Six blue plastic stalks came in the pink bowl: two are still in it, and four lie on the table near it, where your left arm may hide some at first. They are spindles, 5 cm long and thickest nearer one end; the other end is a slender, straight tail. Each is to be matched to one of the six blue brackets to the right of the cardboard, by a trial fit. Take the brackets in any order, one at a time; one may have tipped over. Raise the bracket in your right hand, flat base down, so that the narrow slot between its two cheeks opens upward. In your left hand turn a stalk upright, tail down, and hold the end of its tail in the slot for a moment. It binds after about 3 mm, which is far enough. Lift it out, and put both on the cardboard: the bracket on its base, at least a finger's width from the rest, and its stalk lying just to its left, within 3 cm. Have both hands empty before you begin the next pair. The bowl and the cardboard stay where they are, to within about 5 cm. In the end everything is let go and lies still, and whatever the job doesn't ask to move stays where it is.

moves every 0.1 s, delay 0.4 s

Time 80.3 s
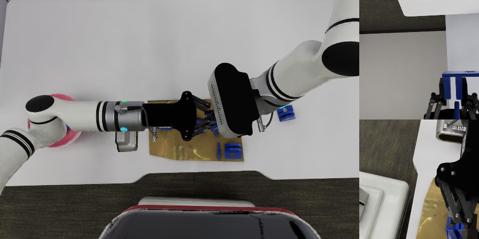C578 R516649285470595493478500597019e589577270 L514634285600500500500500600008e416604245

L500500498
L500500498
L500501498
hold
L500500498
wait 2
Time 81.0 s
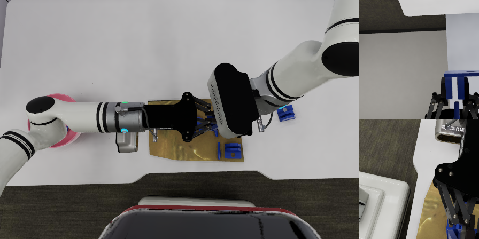C578 R516649285469595493478500597019e589577270 L514634284600500500500500600008e415604244

hold
hold
hold
hold
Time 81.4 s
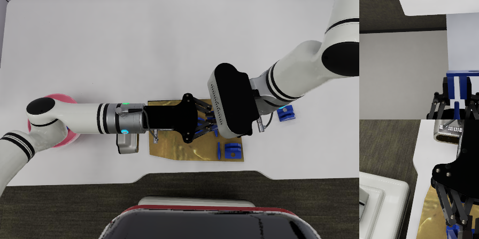C578 R516649285469595493478500597019e589577270 L514634284600500500500500600008e415604244

L500501500
L500502501
L500503501
L501502500
L501501500
L501501500
hold
L501500500
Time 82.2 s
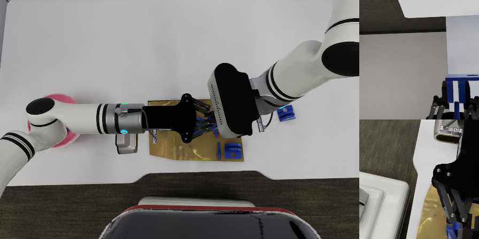C578 R516649285469595493478500597019e589577270 L514636284600500500500500600008e416604244

L501501500
hold
L501500501
hold
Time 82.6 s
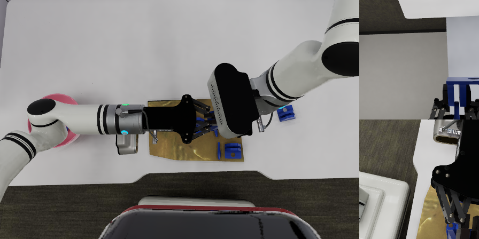C578 R516649285469595493478500597019e589577270 L514637284600500500500500600008e416604244

L501499500
L501499500
L501499501
L501499500
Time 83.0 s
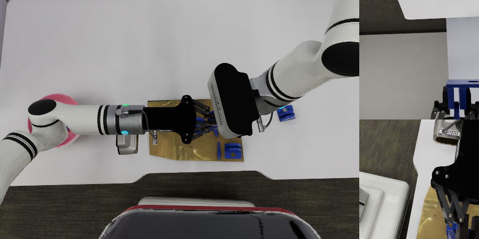C578 R516649285469595493478500597019e589577270 L514637284600501500500500600008e417604244

hold
hold
hold
hold
